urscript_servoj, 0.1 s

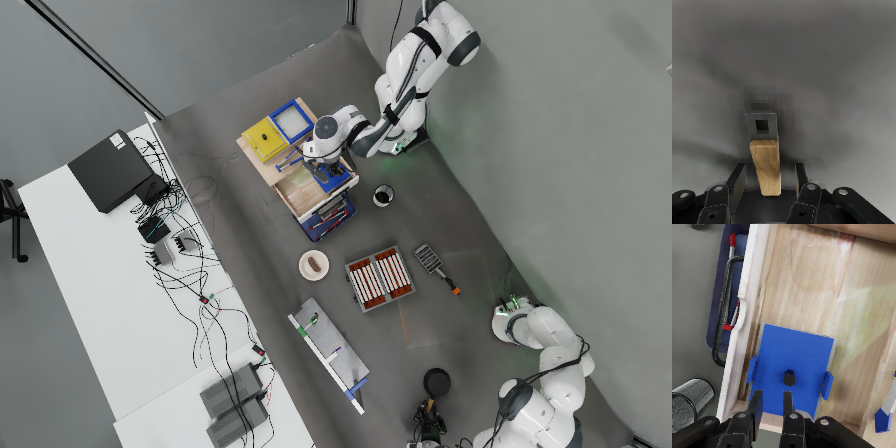R joints 2 -31 9 -147 7 116 -11, 367 -438 282, -1 1 -100, 35 -94 -1, 18. L joints 4 41 14 -99 -20 105 -6, 491 627 14, -46 -32 -83, 59 -81 -1, 42. Camera 563 -58 1479, -8 -15 -99, -86 50 0
servoj([0.0284, -0.5402, 0.1488, -2.5675, 0.1141, 2.0292, -0.1973]) # right
rq_move(199) # right
servoj([0.0765, 0.7084, 0.2454, -1.7346, -0.3423, 1.8315, -0.1050]) # left
rq_move(128) # left

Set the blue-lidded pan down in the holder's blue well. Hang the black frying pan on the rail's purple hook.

servoj([0.0264, -0.5751, 0.2403, -2.6232, 0.1406, 2.0704, 0.0178]) # right
rq_move(127) # left
